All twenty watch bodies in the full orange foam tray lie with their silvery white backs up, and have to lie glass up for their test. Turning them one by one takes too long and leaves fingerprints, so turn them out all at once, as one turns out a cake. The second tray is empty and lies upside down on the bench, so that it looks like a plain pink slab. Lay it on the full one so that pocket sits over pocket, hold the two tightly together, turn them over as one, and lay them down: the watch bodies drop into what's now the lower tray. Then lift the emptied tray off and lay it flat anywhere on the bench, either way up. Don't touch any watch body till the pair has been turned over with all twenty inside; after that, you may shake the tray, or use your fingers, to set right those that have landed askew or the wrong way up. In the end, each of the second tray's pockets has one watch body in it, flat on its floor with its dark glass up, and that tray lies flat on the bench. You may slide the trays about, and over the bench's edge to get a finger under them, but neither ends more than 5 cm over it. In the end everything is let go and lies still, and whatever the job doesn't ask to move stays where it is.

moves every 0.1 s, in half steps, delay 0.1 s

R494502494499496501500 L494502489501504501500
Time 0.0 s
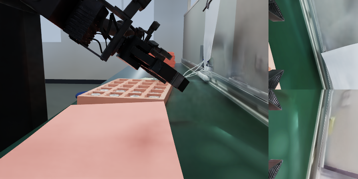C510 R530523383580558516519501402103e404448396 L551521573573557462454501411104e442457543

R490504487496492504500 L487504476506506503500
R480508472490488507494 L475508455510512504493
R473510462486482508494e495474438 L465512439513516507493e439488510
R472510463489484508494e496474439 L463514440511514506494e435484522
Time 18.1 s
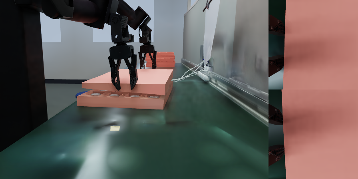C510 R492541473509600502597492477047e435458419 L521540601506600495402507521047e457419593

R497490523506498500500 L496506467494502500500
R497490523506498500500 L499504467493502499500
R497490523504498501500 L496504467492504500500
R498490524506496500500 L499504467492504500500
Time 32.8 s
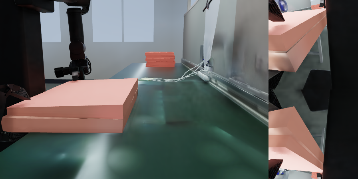C510 R421553422532546583504412548102e410438371 L432553523515546413505588547103e422437573

R500498517 L496498484
R500502503501500501460 L496502496499500501460
R499504493501500501460 L497502506499500501460
R499506493500500500460 L499504504497500500460
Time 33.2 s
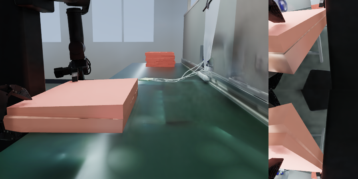C510 R421554422531547582504413548092e410438371 L431554523515547413504588548095e422438573

R504498510504500499460 L500500494497500500460
R504498513504502499460 L499500493499500499460
R504498513501502499460 L500500492500500500460
R504498513501500499460 L500500492
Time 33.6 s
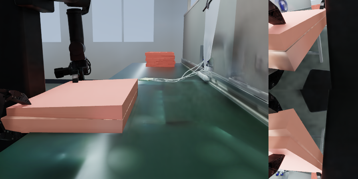C510 R420554421531547583505412548083e410438372 L431554524515546413504588547089e423438572

R506498514 L500500492
R506498514 L500500492
R506498514 L500500492
R506498514 L500500492
R507486513506500503490 L500488492496500504490
R508476514510500507490 L501478493493500507490
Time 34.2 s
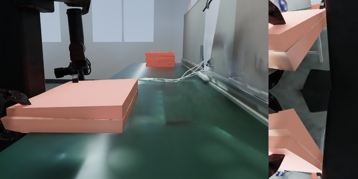C510 R420554421531547582505413548083e410437371 L431554524515546413504588547089e423438573

R513448516518502516490 L507450493486498517490
R515428516525504523490 L511428494481498527490
R523412517530504524490 L517414494477498531460
R528408520532504524460 L521410493474496531460
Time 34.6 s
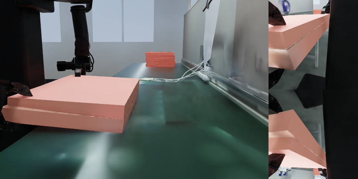C510 R422545420527543586518410539080e413432363 L433544525510541409490591540085e426433580

R535406521534506526460 L528410489474494531460
R541408521534508526460 L534412489476494530460
R547410521534510526460 L540414489476492530460
R551414520531510526460 L545416489477490531460
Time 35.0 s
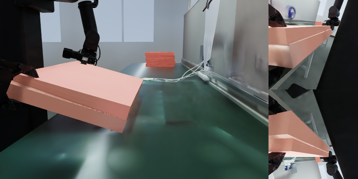C510 R427529420523530592537410520074e418424355 L438528525506529404467591526077e432426587

R557418514528512526460 L551420489479490532460
R559420512527512527460 L557422492479488532460
R566424507523510528460 L565426492484490532460
R575424505518510530460 L571426492490490532460
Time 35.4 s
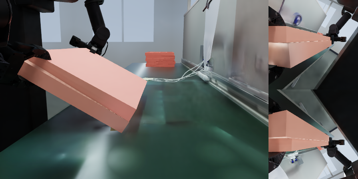C510 R436514421525520595557418502068e423420351 L447513524507518402444582511071e439422591

R585426506513508533460 L578428490496494533460
R588428503508502534460 L582432492500498534460
R583434502506500534490 L579436492501500535490
R578438502507500533490 L574440492501500535490
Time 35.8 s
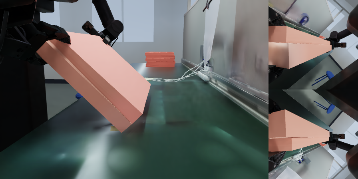C510 R450500420524520595577436494067e429414346 L461500523506519402424564508069e446417595

R566440505507500533490 L564444493501500535490
R557442503507500535490 L552444493500500537490
R542444503507498538490 L541444493501500538490
R535446502507498538490 L538446493501502538490
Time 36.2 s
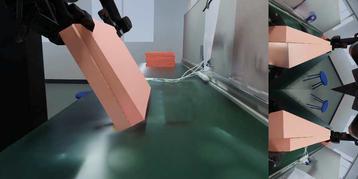C510 R464490419520524595590458491064e433409344 L474490522502523403410542508069e453412597

R528452503507498538490 L533450493501502538490
R524456504508498537490 L530454493500502537490
R517464506508498537490 L524462493500502537490
R511468506507498535490 L518470493500500537490
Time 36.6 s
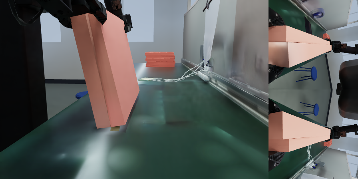C510 R471483419513525596598486490063e434404342 L480483522494525403401514509068e457404599

R503478506507498535490 L507480493501500535490
R499486507507498535490 L501486493501500535490
R494492508507498535490 L499492496500500537490
R494494508507498535490 L497496494500500537490
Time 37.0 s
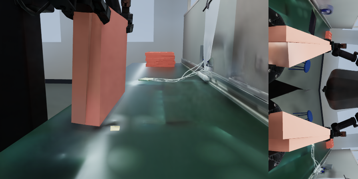C510 R472481418506525597599513490063e434400341 L481481521488525404401486509068e457399601

R493498507505498537490 L496500496500500537490
R493500507507498535490 L497500494501500535490
R496504507507500535490 L500504494501500535490
R499508507507500535490 L503508494501500535490
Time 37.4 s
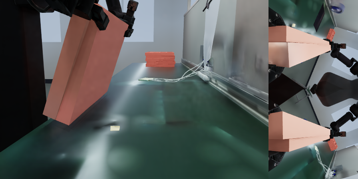C510 R470483419500523597591540491063e435399341 L480483521481522404409459508068e458399601

R504522507505500537490 L509524494501498535490
R511534506505498537490 L513536493501498535490
R516552504507500535490 L518552493500498534490
R518562504507500533490 L523562492501498533490
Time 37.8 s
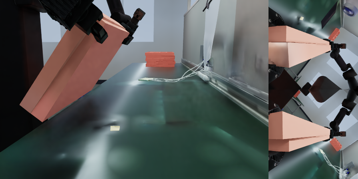C510 R470490419494520598576564492063e436404342 L480490522475519405424435507068e458404599

R513544504504500521490 L520544492498500521490
R518542504504500516490 L525544492500500517490
R523554503506500520490 L528554492500498520490
R524560504506500523490 L525560492500498520490
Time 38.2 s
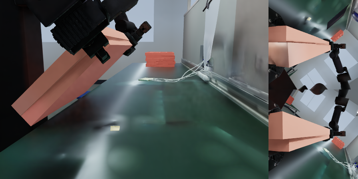C510 R473501418491517598564577493063e440416347 L482501521472516405437423506068e460416594

R528558503503500520490 L531562492501498518490
R533560502500502520490 L538562490504496518490
R534558503499504518490e525560548 L540560489506496517490
R537556503493508521490e521544538 L542560489513492518490
